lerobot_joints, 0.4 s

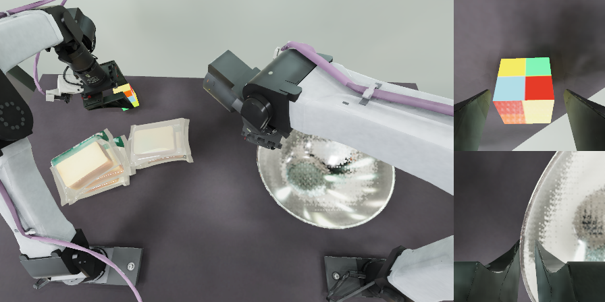R joints 49 106 87 -62 28 68, 279 -64 116, 45 -20 -87, -37 -93 3, 14. L joints 8 131 106 -65 1 -105, 451 332 31, 1 -2 -100, 92 38 0, 82. Camera 55 0 561, 39 4 -92, 4 -100 -2
{"right_j1.pos": 49.4, "right_j2.pos": 105.8, "right_j3.pos": 86.7, "right_j4.pos": -61.7, "right_j5.pos": 28.3, "right_j6.pos": 68.4, "right_grip.pos": 16, "left_j1.pos": 7.6, "left_j2.pos": 131.2, "left_j3.pos": 105.7, "left_j4.pos": -64.5, "left_j5.pos": 1.1, "left_j6.pos": -105.1, "left_grip.pos": 94}

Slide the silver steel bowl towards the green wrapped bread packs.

{"right_j1.pos": 48.7, "right_j2.pos": 121.7, "right_j3.pos": 110.1, "right_j4.pos": -67.8, "right_j5.pos": 27.7, "right_j6.pos": 67.3, "right_grip.pos": 0, "left_j1.pos": 7.6, "left_j2.pos": 131.2, "left_j3.pos": 105.7, "left_j4.pos": -64.5, "left_j5.pos": 1.1, "left_j6.pos": -105.1, "left_grip.pos": 94}
